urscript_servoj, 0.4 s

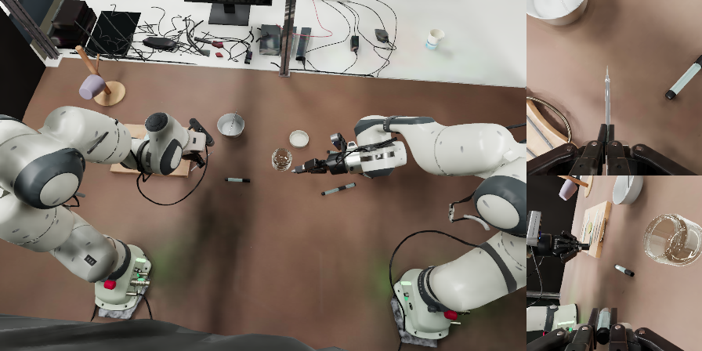R joints 25 11 12 -140 107 133 -73, 362 -76 165, -2 89 -45, 23 -44 -87, 14. L joints -31 2 0 -155 -21 171 36, 407 310 89, 18 -17 -97, -71 -70 0, 3. Camera -146 23 1168, 43 3 -90, 8 -100 1
servoj([0.4312, 0.1854, 0.2115, -2.4392, 1.8607, 2.3145, -1.2669]) # right
rq_move(214) # right
servoj([-0.5495, 0.0358, 0.0067, -2.7114, -0.3678, 2.9785, 0.6222]) # left
rq_move(246) # left

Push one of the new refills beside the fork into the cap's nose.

rq_move(255) # right
servoj([-0.5809, 0.0762, -0.0967, -2.6527, -0.5243, 2.9901, 0.8044]) # left
rq_move(255) # left
